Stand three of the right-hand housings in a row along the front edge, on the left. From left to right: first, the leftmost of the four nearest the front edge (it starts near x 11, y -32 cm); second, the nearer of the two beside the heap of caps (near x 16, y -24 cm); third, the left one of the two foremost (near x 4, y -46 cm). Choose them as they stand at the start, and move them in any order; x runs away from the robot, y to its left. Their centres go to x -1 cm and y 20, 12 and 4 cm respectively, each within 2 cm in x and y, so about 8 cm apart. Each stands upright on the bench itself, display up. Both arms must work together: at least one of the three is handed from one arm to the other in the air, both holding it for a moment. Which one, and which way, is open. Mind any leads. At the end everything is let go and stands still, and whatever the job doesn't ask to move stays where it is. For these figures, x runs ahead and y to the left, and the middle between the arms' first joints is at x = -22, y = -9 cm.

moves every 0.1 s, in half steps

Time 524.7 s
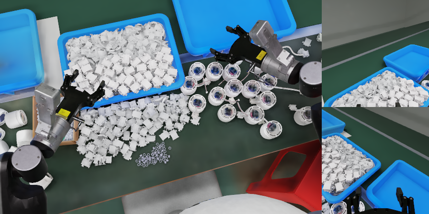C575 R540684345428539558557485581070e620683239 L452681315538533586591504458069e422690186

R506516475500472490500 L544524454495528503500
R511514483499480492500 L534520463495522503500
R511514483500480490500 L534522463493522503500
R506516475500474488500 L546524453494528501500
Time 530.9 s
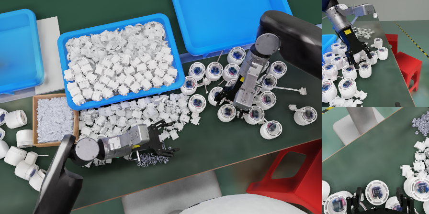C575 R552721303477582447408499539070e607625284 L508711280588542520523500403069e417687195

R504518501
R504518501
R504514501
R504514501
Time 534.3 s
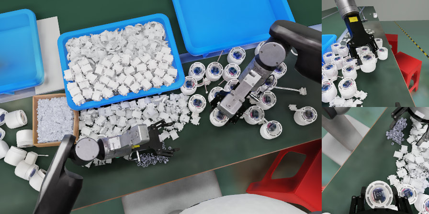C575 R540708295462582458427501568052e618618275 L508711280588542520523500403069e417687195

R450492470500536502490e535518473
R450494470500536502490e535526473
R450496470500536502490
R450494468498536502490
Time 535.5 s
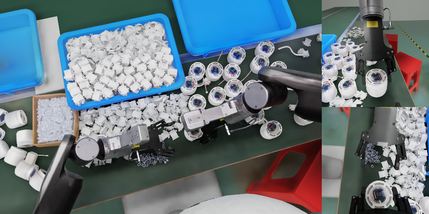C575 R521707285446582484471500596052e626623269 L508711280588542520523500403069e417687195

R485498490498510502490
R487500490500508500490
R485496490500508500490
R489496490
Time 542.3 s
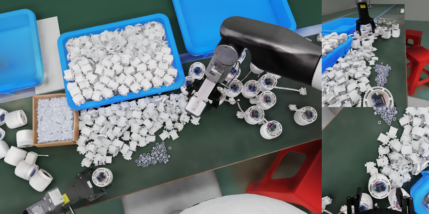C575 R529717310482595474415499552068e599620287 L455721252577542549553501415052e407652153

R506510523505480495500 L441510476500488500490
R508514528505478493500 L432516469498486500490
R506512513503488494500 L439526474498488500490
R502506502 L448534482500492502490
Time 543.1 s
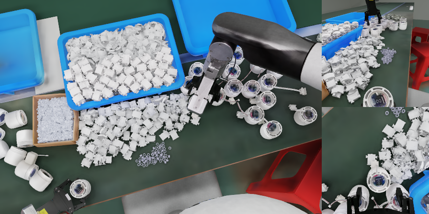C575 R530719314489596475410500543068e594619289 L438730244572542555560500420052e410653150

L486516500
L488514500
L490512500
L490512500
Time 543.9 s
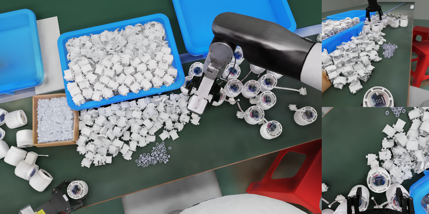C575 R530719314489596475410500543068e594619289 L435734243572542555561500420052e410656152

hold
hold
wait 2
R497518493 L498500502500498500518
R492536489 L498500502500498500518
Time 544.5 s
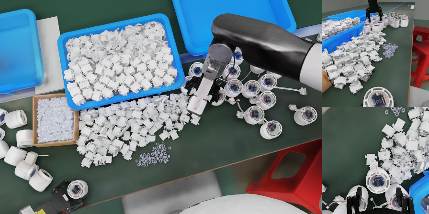C575 R529721314488596476409500542068e594620289 L435734244572542556561500421059e410656151

R495550483 L492488497500500500516
R496554485 L487476492
R501534492 L478458484
R502512498 L475446478
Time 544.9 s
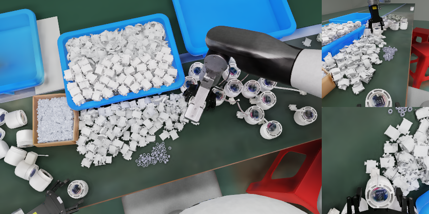C575 R529729311489596475409500542068e592624290 L432728242572542556561501421069e410652150

L480462483e494456489
L484468485e493458493
L484466483
L484468485
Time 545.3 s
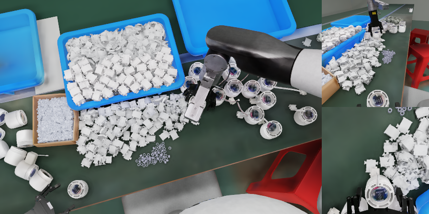C575 R529729312489596475409500542068e592624290 L428720239572542555561501421069e410645147

L487474490
L489478492
L495488495
L495490495
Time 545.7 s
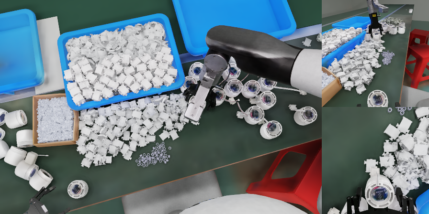C575 R529729312489596475409500542068e592624290 L426717237572542555561501421069e411643146

L495488495
L493486495
L495486495
L494486497
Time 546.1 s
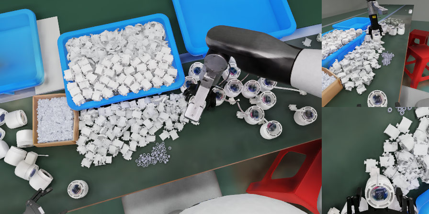C575 R529729312489596475409500542068e592624290 L425714236572542555561501421069e412642144

L494490497
L498494498
hold
hold
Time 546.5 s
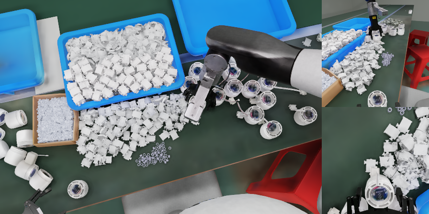C575 R529729312489596475409500542068e592624290 L425713236572542555561501421069e412642144

hold
hold
R500500500500500500460
R500500500500500500460
R500500500500500500460
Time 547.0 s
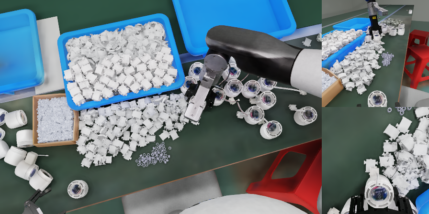C575 R529729312489596475409500542055e592624290 L425713236572542555561501421069e412642144

R500498500500500500460
R500498500500500500460
R500500500500500500460
R500482498
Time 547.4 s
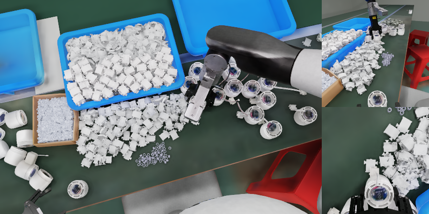C575 R529729312489596475409501542055e592623290 L425713236572542555561500421069e412642144

R500464500
R494432499
R491410494
R469430479502506502490
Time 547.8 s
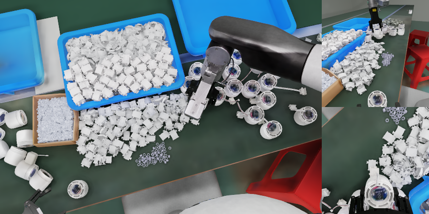C575 R528716310489596475410501544055e594618289 L425713236572542555561500421069e412642144

R451464464502512502490
R450482456500508500490
R448490455500508500490
R445496453500510502490
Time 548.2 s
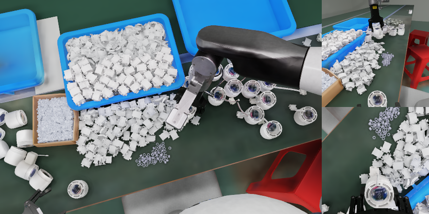C575 R517713302486596476414501552055e592615289 L425713236572542555561500421069e412642144

R445500449500508502490
R445502449500508500490
R446504447500510500490
R448504447500510500490
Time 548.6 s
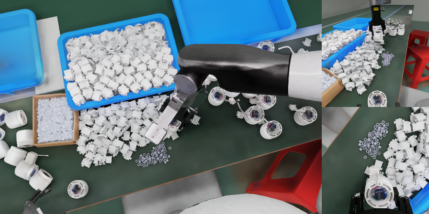C575 R507713294484596478419500558055e587615290 L425713236572542555561500421069e412642144

R448504447498508500490
R446502447498508502490
R446504447500510502490
R448504447500510500490
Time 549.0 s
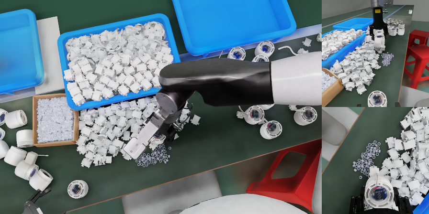C575 R495714283482596480425500566055e579616291 L425713236572542555561500421069e412642144

R446504445498508500490
R446504447498508500490
R446504447500508500490
R446502447500510502490
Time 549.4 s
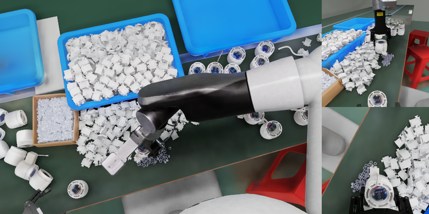C575 R484714273481596482430500572055e569620292 L425713236572542555561500421069e412642144

R446502447498510502490e459536504
R448504447498508500490
R444504447498510502490
R444504447500510502490
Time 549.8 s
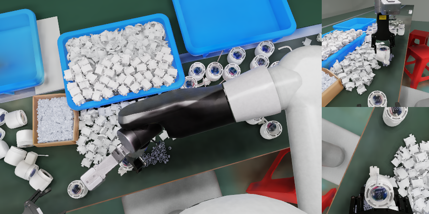C575 R473715264479596483437500577055e560627292 L425713236572542555561500421069e412642144

R446506447498510500490
R446506445498510500490
R445506449500510502490
R453522454498508502490
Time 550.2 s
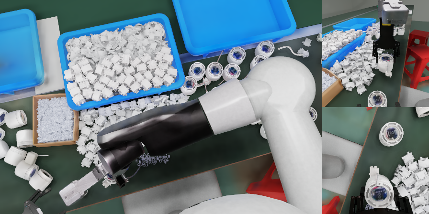C575 R462717254477596485443499582055e550634290 L425713236572542555561500421069e412642144

R463534466
R474534474498504500490e464510484
R479526480e470498487
R483520489
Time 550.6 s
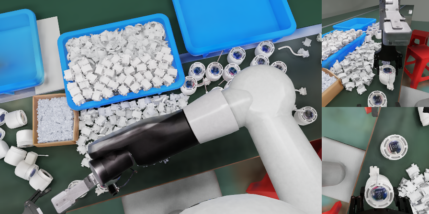C575 R457723250477596485445500584055e543638287 L425713236572542555561500421069e412642144

R487518494
R493518495
R494516499
R494516499
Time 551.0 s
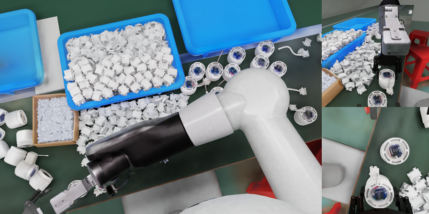C575 R455726249477596485445500584055e541639286 L425713236572542555561500421069e412642144

R494516497e488494496
R496516497e488492496
R498510502
R498504502
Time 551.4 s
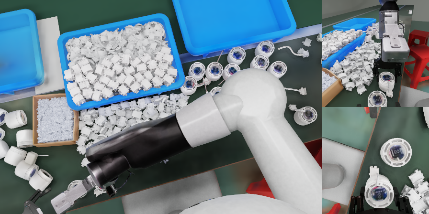C575 R455729249477596485445500584055e540639285 L425713236572542555561500421069e412642144

hold
hold
hold
R500500500500502500515
R500500500500502500515
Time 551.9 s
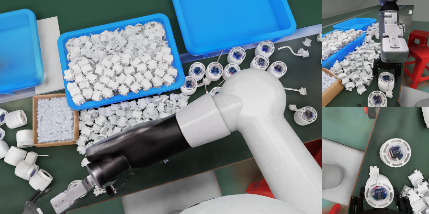C575 R455729249477596485446500584061e539639285 L425713236572542555561500421069e412642144

R500500498500500500513
hold
hold
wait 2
R504484503
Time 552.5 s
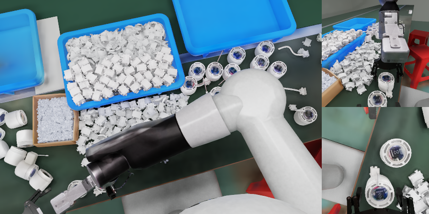C575 R455728248477596485446500584068e540638286 L425713236572542555561500421069e412642144

R507466505
R524442516500502500500
R541428525500504502500
R555452533499508504500
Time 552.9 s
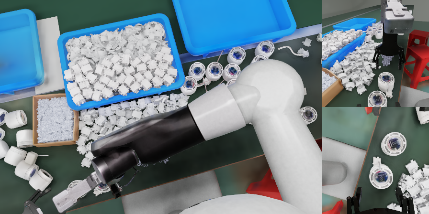C575 R460719250477596485446500584068e545634288 L425713236572542555561500421069e412642144

R563480534499510504500e575470524
R566494529498510502500e572468518
R565494535502508502500
R568498531499508504500
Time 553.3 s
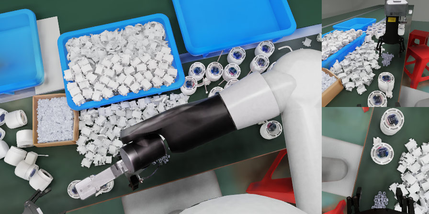C575 R474716256473595486452500588068e562629292 L425713236572542555561500421069e412642144

R568498529499510504500
R568498531500510502500e577470502
R568498529498510502500e576464496
R567498535502510502500
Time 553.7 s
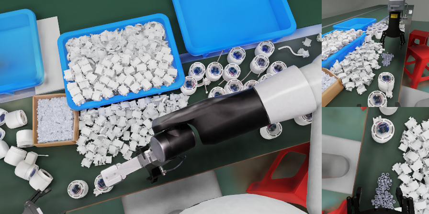C575 R488715262470594486458500591068e578625293 L425713236572542555561500421069e412642144

R566498533499510504500
R566496531499510504500
R568496531499510504500
R566498529499510504500
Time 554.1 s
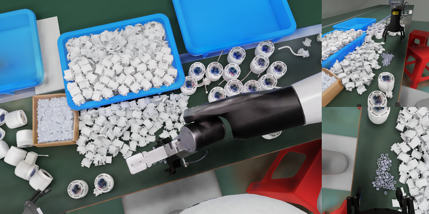C575 R501715267467593488464499593068e595623289 L425713236572542555561500421069e412642144

R568498529497510504500
R566496529497510504500
R568496531500512502500
R568498529500510502500
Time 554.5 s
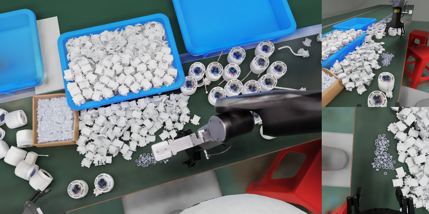C575 R513714272464593489469500595068e610622282 L425713236572542555561500421069e412642144

R564498528499510504500
R567496527499512504500
R569496525499510504500
R565498526499510504500
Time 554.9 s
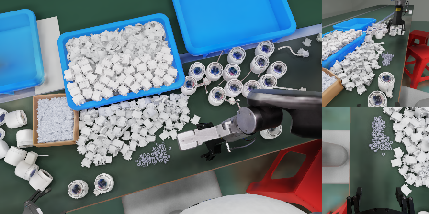C575 R529714278462592490475500597068e626623269 L425713236572542555561500421069e412642144

R565500524499512504500e565532425
R567500523499512504500e562540419
R566500519497512504500
R568502519497510504500
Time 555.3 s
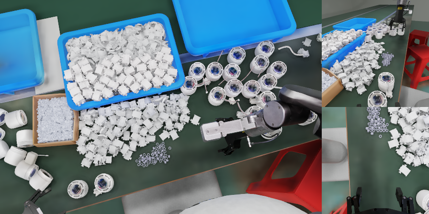C575 R543714281459591492481500598068e637629253 L425713236572542555561500421069e412642144

R570504521500510502500
R570504521500512502500
R568502519500512502500
R570504517500512500500
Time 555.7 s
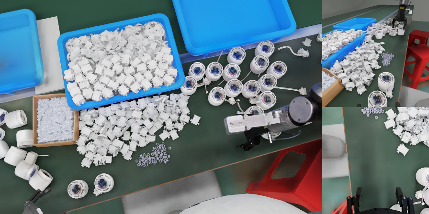C575 R555715284459591494486501599068e642634240 L425713236572542555561500421069e412642144

R569504515502510500500
R569506515502510502500
R570506515500512502500e506504446
R573508514500512500500e505494456
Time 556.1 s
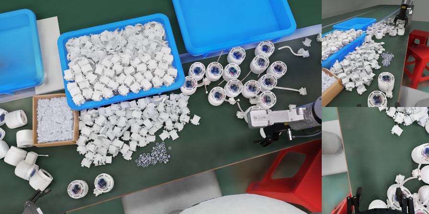C575 R571716288457590498493499600068e644637227 L425713236572542555561500421069e412642144

R570512505498510498500
R562510506498508500500
R549506508500506500500
R541504507500506500500
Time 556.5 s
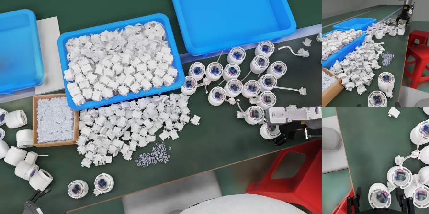C575 R582718289458591499498500600068e645637221 L425713236572542555561500421069e412642144

R532504505
R519502505e500486498
R516502503500504498500e500482498
R518504499
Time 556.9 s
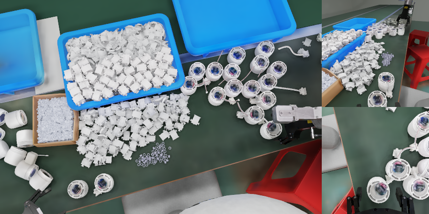C575 R586718289458591500500500600068e645635220 L425713236572542555561500421069e412642144

R518504501
R518502503
R516502503500502500500
R518502503
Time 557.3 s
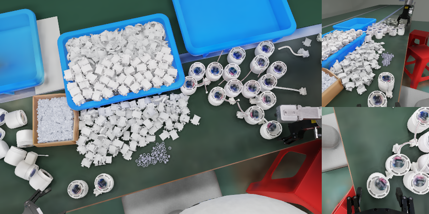C575 R589718290458591500501500600069e645635219 L425713236572542555561500421069e412642144

R514502502
R510500502e500486500
R504500501e500486502
R502504498
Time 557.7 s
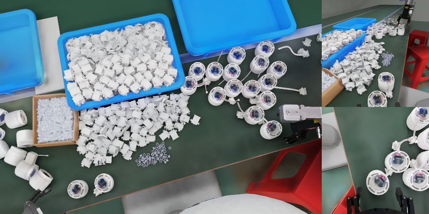C575 R590718290458591500501500600069e645634219 L425713236572542555561500421069e412642144

hold
hold
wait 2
R494514499
R488526498
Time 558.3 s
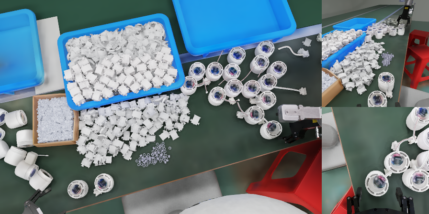C575 R590720290458591501501499600069e645634220 L425713236572542555561500421069e412642144

R489528494
R493524495
R494522497
R496518497
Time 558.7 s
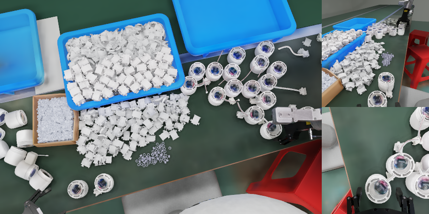C575 R588725290458591501501500600069e645633222 L425713236572542555561500421069e412642144

R498516498
R498516498
R496516497
R496514497
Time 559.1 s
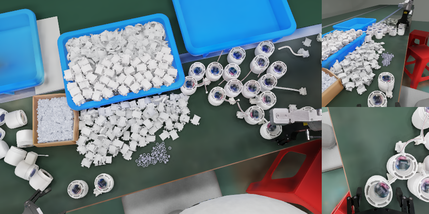C575 R588728290458591501501500600069e645633224 L425713236572542555561500421069e412642144

R498508498
R500504498
hold
hold
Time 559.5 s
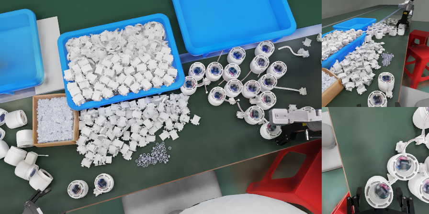C575 R588728290458591501501500600069e645633224 L425713236572542555561500421069e412642144

R500502498500502500460
R500502498500502500460
R500500498500500500460
R500500498500500500460
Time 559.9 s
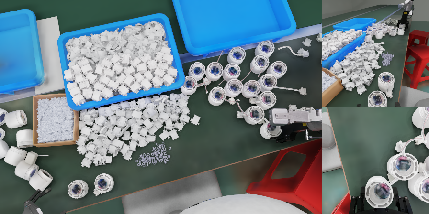C575 R588728290458591501502500600054e645633224 L425713236572542555561500421069e412642144

R500500498500500500460
R500500498500500500460
R500482500
R500464500
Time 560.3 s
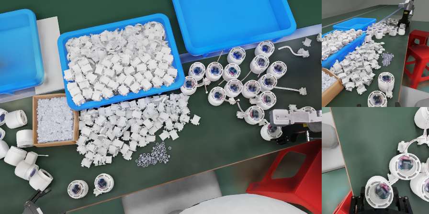C575 R588728289458591500502501600054e645633223 L425713236572542555561500421069e412642144

R493432507
R487408506
R463428504504496501490
R441460503504492503490e501488522
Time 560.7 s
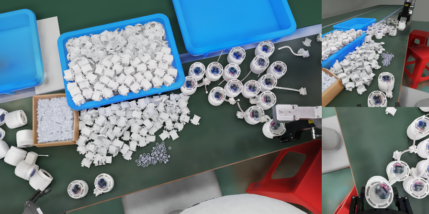C575 R583713289458591500500500600054e645634220 L425713236572542555561500421069e412642144

R432476495502490502490e501486535
R433490489500490500490
R429494489500490500490
R427494490500490500490
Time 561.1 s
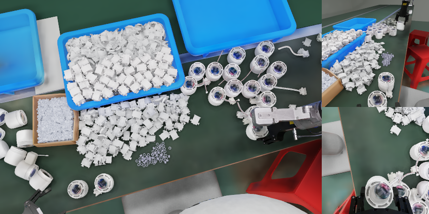C575 R569711287458591497494501600054e644632228 L425713236572542555561500421069e412642144

R425496490502490500490
R425496490502488500490
R427496488500488500490
R427496486500490500490
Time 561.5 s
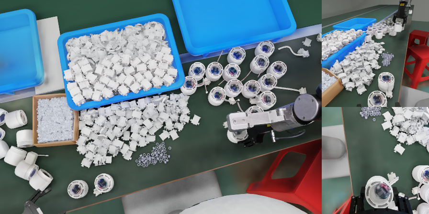C575 R554711284459591495488501599054e642633240 L425713236572542555561500421069e412642144

R426498482502490502490
R426498482502488502490
R428500479500488500490
R429500477500490500490
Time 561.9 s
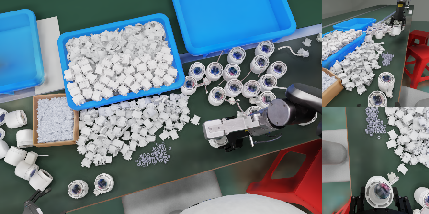C575 R540711281459591492482500598054e637633253 L425713236572542555561500421069e412642144

R429500477500490500490
R429502475500492500490e460522562
R429502473502492500490e456528560
R430504467500490502490
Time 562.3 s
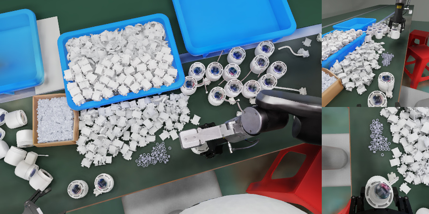C575 R526711276460591491477500597054e629637266 L425713236572542555561500421069e412642144

R430502467500490502490
R430502469500492502490
R432504469500494500490
R432504467500494500490
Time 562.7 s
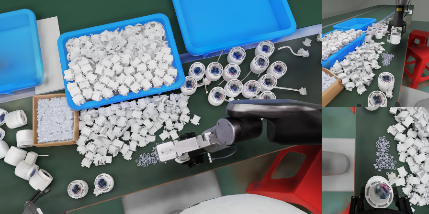C575 R513713269460591489473500596054e617642277 L425713236572542555561500421069e412642144

R430502467500492502490
R430504467500492502490
R430504467500492502490e423512540
R430502467500492502490e419504538
